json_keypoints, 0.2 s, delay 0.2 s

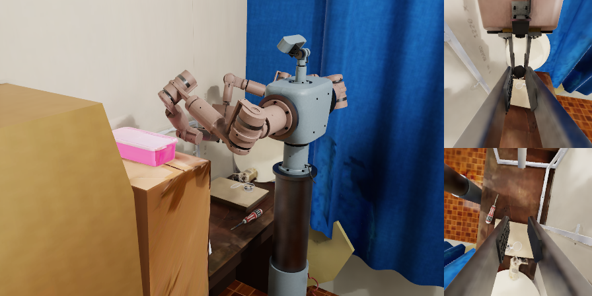R 510 -178 397, -6 33 -94, 98 17 -1, 25. L 499 -102 443, 16 -92 -34, -98 -17 1, 17. Camera -676 1445 1089, 55 -76 -34, -81 -59 0
{"right": {"points": [517.6, -218.1, 509.8, 487.6, -182.1, 397.0, 532.2, -174.2, 396.8]}, "left": {"points": [479.3, 9.4, 484.2, 480.2, -104.8, 442.9, 517.1, -98.3, 442.7]}}

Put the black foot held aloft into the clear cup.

{"right": {"points": [514.8, -189.0, 530.1, 485.9, -151.9, 417.6, 528.7, -144.3, 417.5]}, "left": {"points": [479.3, 9.5, 484.2, 482.7, -104.3, 442.8, 514.6, -98.6, 442.7]}}
